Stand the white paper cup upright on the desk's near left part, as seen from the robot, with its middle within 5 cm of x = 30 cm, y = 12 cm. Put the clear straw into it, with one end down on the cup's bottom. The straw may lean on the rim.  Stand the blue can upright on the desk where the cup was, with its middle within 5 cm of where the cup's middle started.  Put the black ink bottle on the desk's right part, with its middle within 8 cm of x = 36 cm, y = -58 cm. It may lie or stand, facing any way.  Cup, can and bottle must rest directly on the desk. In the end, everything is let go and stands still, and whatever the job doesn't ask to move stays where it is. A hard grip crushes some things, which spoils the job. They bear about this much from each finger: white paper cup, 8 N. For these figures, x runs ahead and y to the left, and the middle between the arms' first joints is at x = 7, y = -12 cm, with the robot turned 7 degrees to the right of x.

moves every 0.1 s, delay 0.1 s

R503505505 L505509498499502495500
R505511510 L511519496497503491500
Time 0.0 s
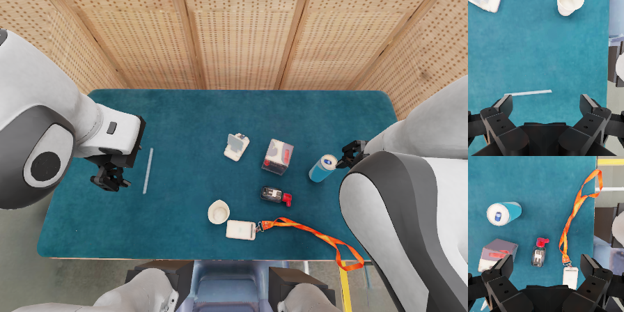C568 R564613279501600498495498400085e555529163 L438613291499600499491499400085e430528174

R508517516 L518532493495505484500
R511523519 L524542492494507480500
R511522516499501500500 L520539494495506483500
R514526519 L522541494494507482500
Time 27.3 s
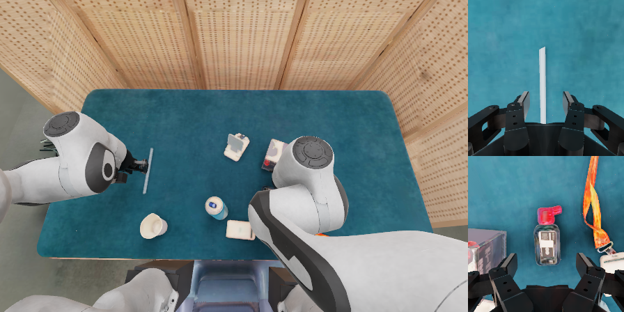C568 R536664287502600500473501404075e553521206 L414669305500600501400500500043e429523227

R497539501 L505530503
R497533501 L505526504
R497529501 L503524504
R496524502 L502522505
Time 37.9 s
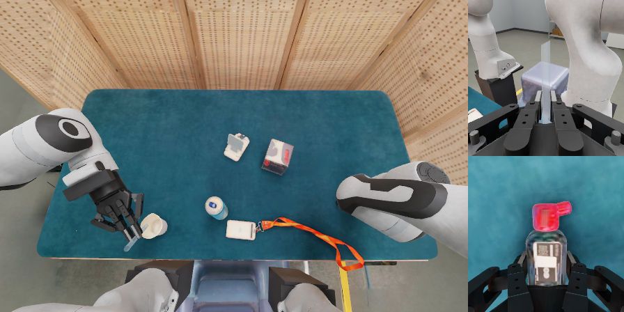C568 R605683281501600500472500404044e571527228 L440630251550536421416499447010e427522223

R499500498
R499500498
R499500498
R499500498
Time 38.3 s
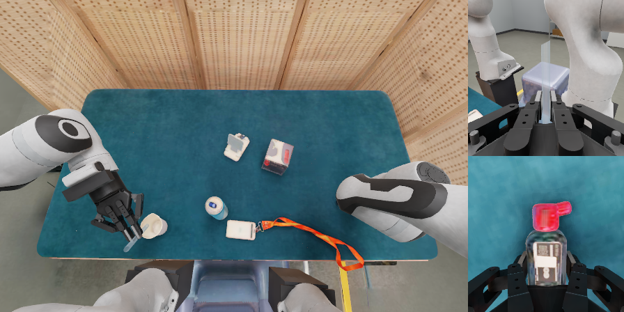C568 R605683281501600500472500404044e571527228 L440631251550536421415500447010e427522224

R499499498
R499499498
R499500498
R499500498
R499499498 L499512501
R499500498 L499523502
R499500498 L498536503
R499499498 L498544504
R499499498 L499535503
R499499498 L499533503
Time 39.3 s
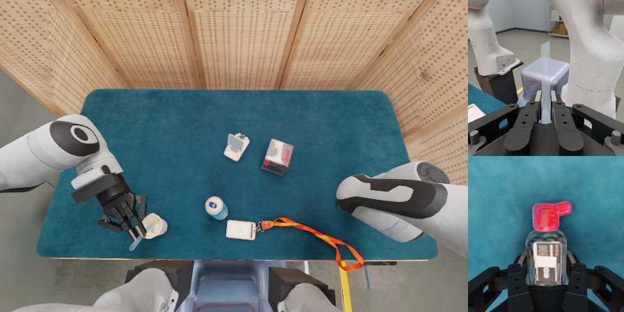C568 R605683281501600500472500404044e572527228 L439640251550536421415500447010e427524231

R499500498 L498529504
R499499498 L498527506
R499499498 L498521507
R499500498 L498519507
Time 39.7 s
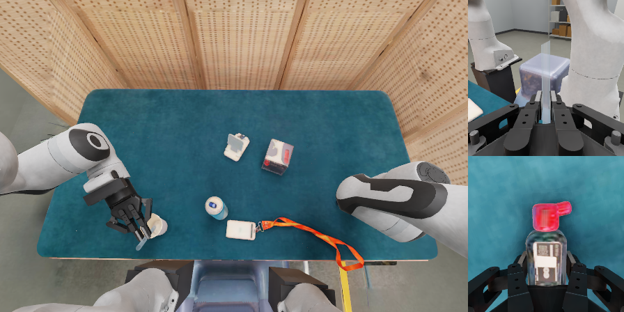C568 R605683281501600500472500404044e572527228 L439647250550535420415500447010e428526238

R499500498 L498517508
R499499498 L498516508
R499499498 L497515508
R499499498 L497513508
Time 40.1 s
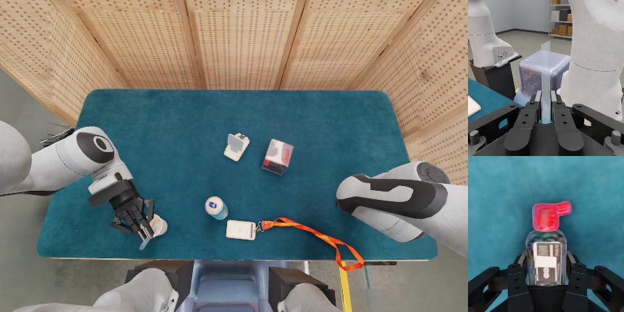C568 R605683281501600500472500404044e572527228 L439651250550534420415500447010e428528242

R499499498 L497513508
R499499498 L498513508
R499499498 L498512508
L498510508
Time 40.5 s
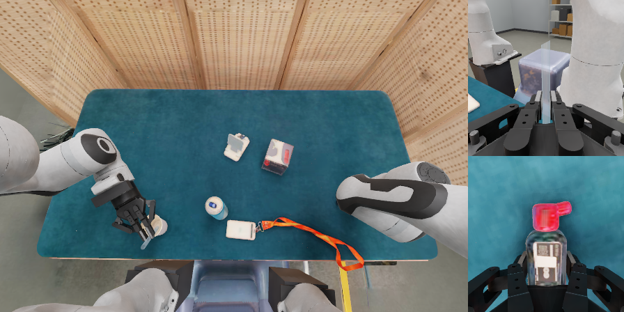C568 R605683281501600500472500404044e571527227 L439654251550534420415500447010e429529244

L498507508
L498505508
L498504508
L498504508
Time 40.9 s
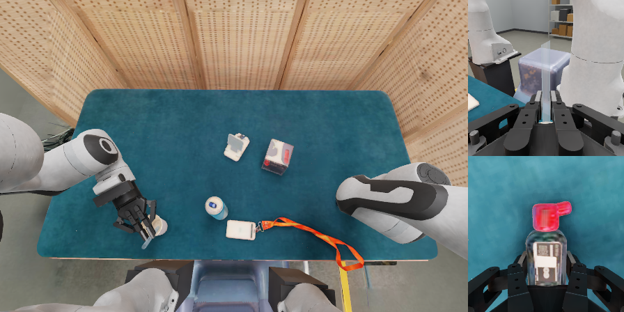C568 R604683280500600499472500404044e571527227 L439654251550535420415500447010e429529246

L498504506
L499503504
L499502502
hold
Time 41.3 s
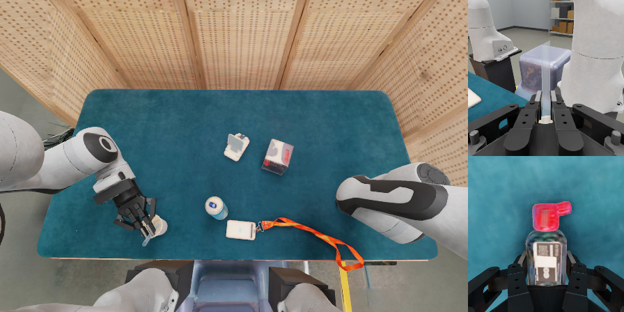C568 R604683280500600499472499404044e571527227 L439655253549536421415500447010e429530246

hold
hold
hold
hold
R500500502500499500540 L500499499500500500540
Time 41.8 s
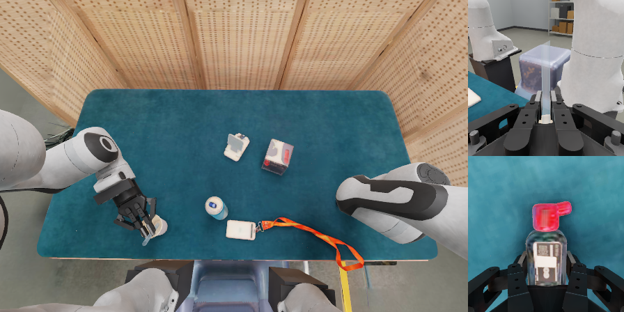C568 R604683280500600499472499404044e571527227 L438656253549536421415500447010e429530247

R500500502500499500540 L500499499500500500540
R500500502500499500540 L500499499500500500540
R501499502500500500532 L500499499500500500530
R501499503501500500519 L500499499500500500518
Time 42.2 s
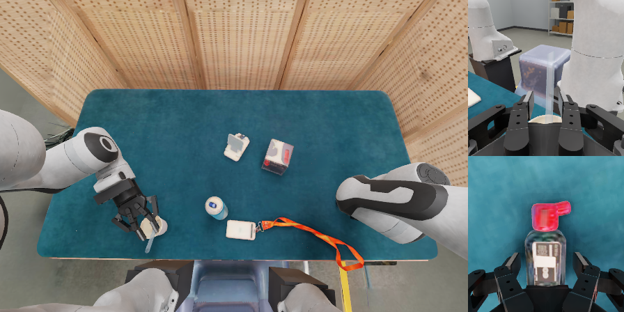C568 R604683280500600499472499404073e571527227 L438656253549536421415500447039e429530247

R501499503501500500506 L500499499500500500506
R501499503
R501499503
R501499503
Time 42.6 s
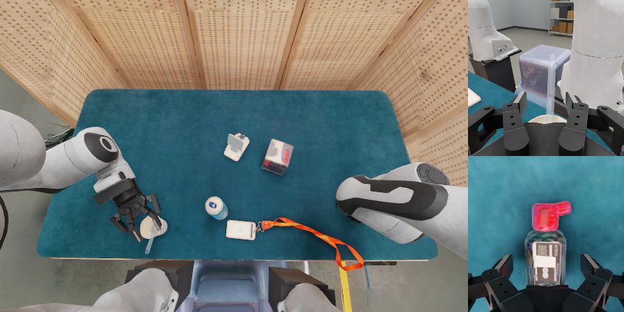C568 R604683280500600499472499404085e571527227 L438656253549536421415500447050e429530247

R501499502
R501500502
R501500502
hold
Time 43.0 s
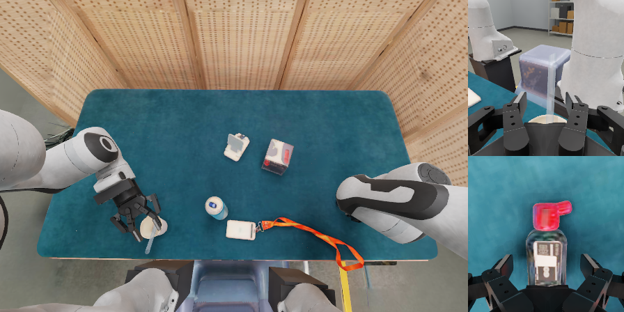C568 R604682280500600499472500404085e571526227 L438656253549536421415500447050e429530247

R501487501 L494495510500500500535
R501474501 L487490521500500500535
R501463500 L481485530500500500534
R500458498 L478483533499500500521
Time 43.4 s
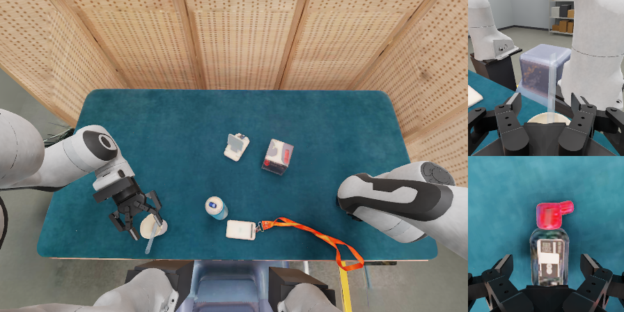C568 R604678282500600501473501404085e570525223 L437654256550537422415501447076e428530247

R500460496 L477485531498501500509
R500467494 L478489525497502501500
R500479492 L482494515497502501500
R500486491497501499500 L483496511496503501500
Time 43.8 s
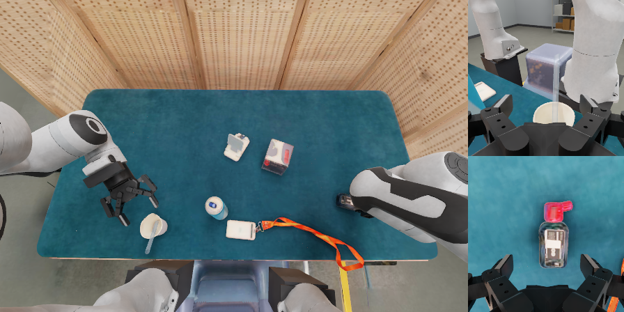C568 R604667283499600502473502404085e566522213 L433650265552538423416503445085e428531248

R500490490497502499500 L484496508496503501500
R500491490497502498500 L484496508496503501500
R501491491497502498500 L483495508497503501500
R501491491497502498500 L484495507497503501500
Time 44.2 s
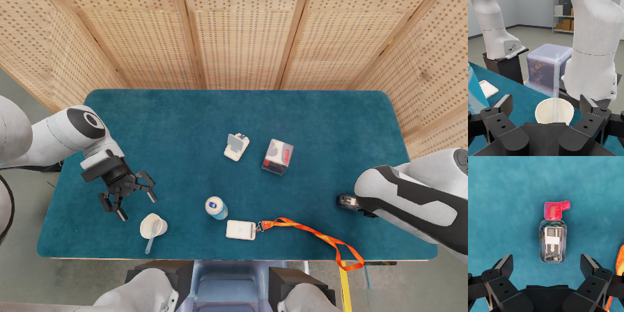C568 R604664283499600502473501404085e565521208 L432649268552538423417502445085e427532249

R501491491497501499500 L484495507497503501500
R501490491498501499500 L484495506497503501500
R501492492498501499500 L485496505497504501500
R501494492498501498500 L486497503496504501500
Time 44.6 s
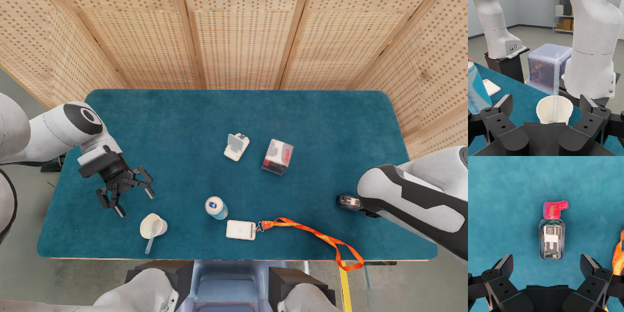C568 R604661283499600502473501404085e564521206 L431648270552538423417502445085e427532250

R501497492497501498500 L487498501496504501500
R501500491497501498500 L488499499497503501500
R501501491497502499500 L489499498497503501500
R501501491497502499500 L489499498497503501500
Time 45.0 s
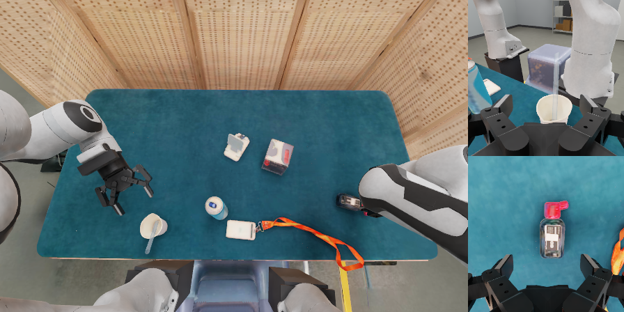C568 R604660282499600501473501404085e563521205 L430648271551537423416502445085e427533251

R501501493 L491499499498503501500
R501500495 L494500501
R500500497 L497500501
R498500499
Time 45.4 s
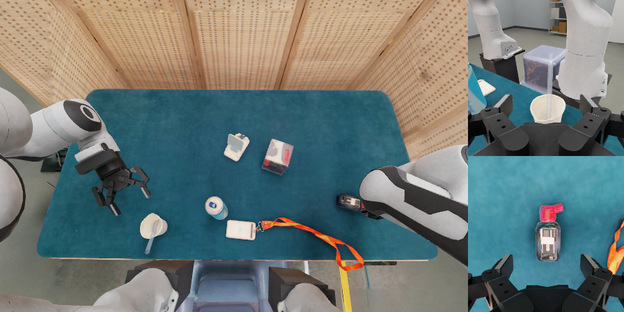C568 R605660281500600499472499404085e563521204 L427647271549536421415500447085e427533252

R498500500
R497500500
R498500501
hold
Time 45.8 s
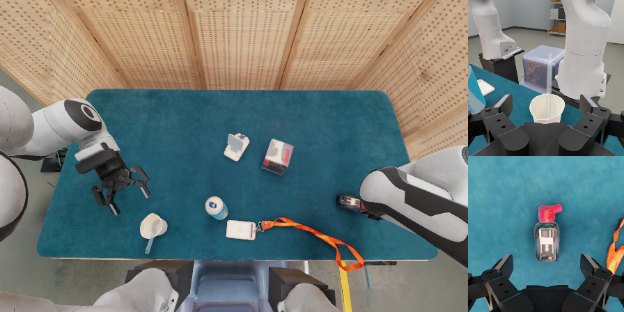C568 R605660280500600499472499404085e563521204 L427648271549536421415500447085e427534253

hold
hold
hold
hold
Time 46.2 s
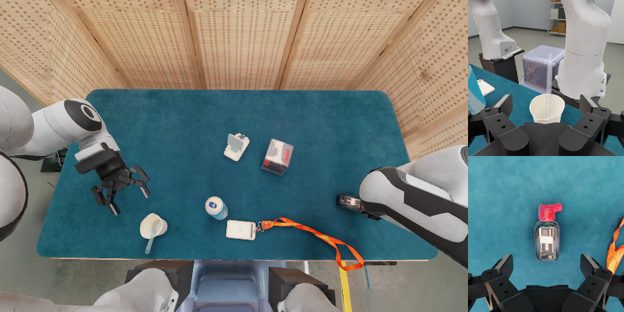C568 R604660281500600499472499404085e563521204 L427648271549536421415500447085e427534253

hold
hold
hold
hold
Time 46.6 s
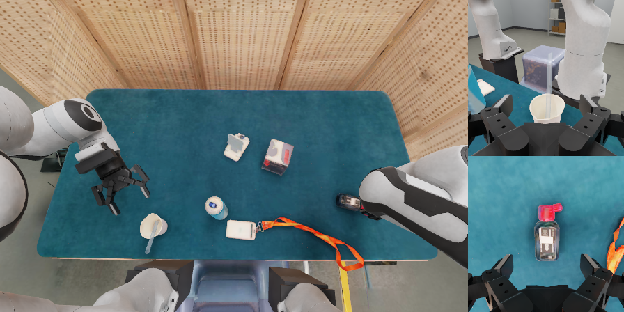C568 R604660281500600499472499404085e563521204 L427648271549536421415500447085e427534253

hold
hold
hold
hold
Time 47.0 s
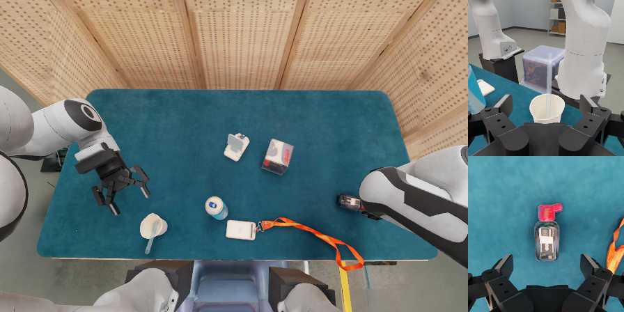C568 R604660281500600499472499404085e563521204 L427648271549536421415500447085e427534253

hold
hold
hold
hold
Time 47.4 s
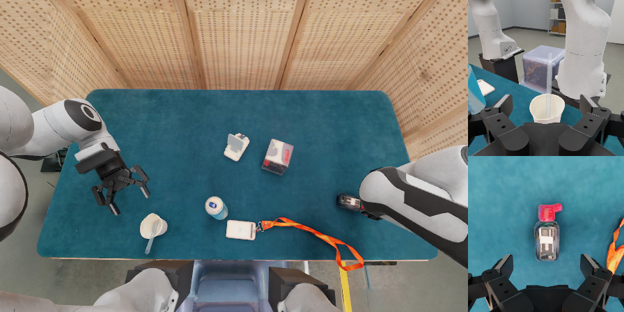C568 R604660281500600499472499404085e563521204 L427648271549536421415500447085e427534253

done
